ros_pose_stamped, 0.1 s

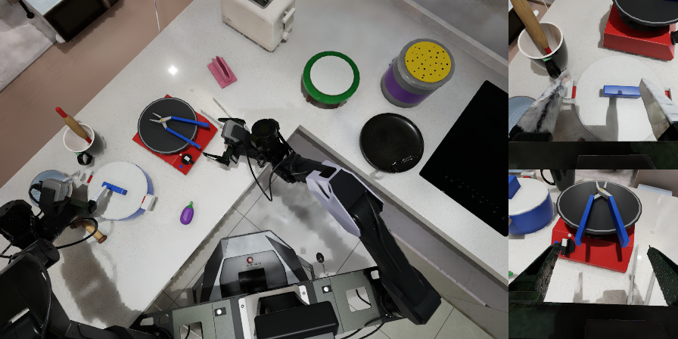R 499 83 136, 48 82 -32, 86 -51 0, 100. L 423 430 157, 76 -37 -53, -45 -89 -3, 86. Camera 206 25 933, 23 -4 -97, -17 -98 0
right_pose: {position: {x: 0.4987, y: 0.0827, z: 0.1362}, orientation: {x: -0.706, y: -0.401, z: -0.507, w: 0.289}}
right_gripper: {position: 0.1000}
left_pose: {position: {x: 0.4233, y: 0.4296, z: 0.1573}, orientation: {x: 0.849, y: -0.211, z: 0.474, w: 0.102}}
left_gripper: {position: 0.0856}

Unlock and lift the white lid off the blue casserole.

right_pose: {position: {x: 0.5005, y: 0.0809, z: 0.1315}, orientation: {x: -0.708, y: -0.400, z: -0.505, w: 0.290}}
right_gripper: {position: 0.1005}
left_pose: {position: {x: 0.3829, y: 0.4177, z: 0.1290}, orientation: {x: 0.855, y: -0.230, z: 0.449, w: 0.121}}
left_gripper: {position: 0.0881}
